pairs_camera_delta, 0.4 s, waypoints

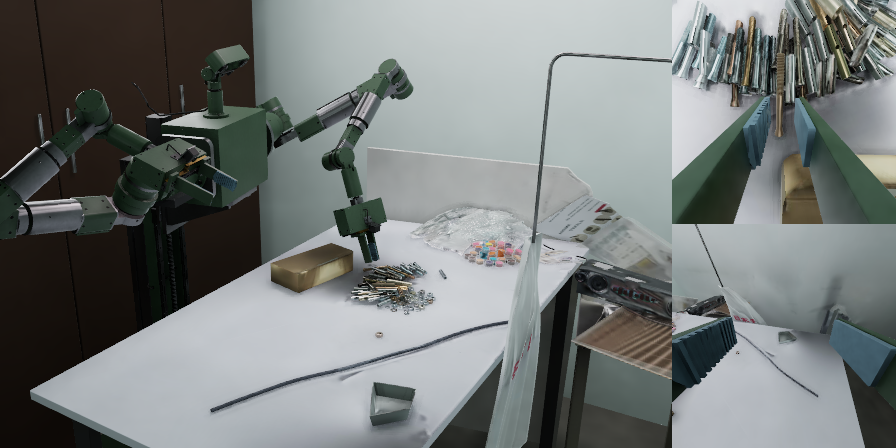R -227 -66 1421, 87 46 -18, -36 33 -87, 86. L 97 90 2013, 25 97 5, -68 22 -70, 22. Camera 829, 0 -94 -34

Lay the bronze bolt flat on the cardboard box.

R: position x=+0 y=-1 z=+0 rotation rx=-0.1 ry=+0.0 rz=-0.1 | L: position x=-4 y=+3 z=+9 rotation rx=+0.7 ry=+1.3 rz=-2.1 grip=+1
